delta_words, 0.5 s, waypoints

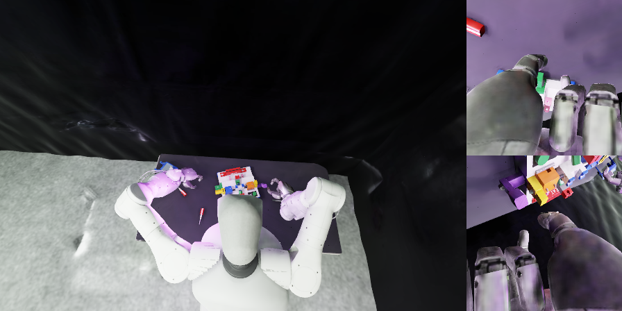R 247 1174 529, -57 71 42, -58 2 -81, 26, tips -39 -77 198, -35 -109 197, -18 -75 99, 1 -78 91, 19 -87 80. L -196 1243 576, 16 99 -1, 46 -6 89, 34, tips -45 75 198, -44 118 199, -17 75 101, 3 76 93, 21 82 84. Camera 1324, 2 85 53, 100 -2 0

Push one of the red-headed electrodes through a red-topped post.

R right 0 tipaway 0 open 1i500501500 L left 87 down 31 near 39 tipaway 2 cw 16 tipleft 9 close 1i500500500
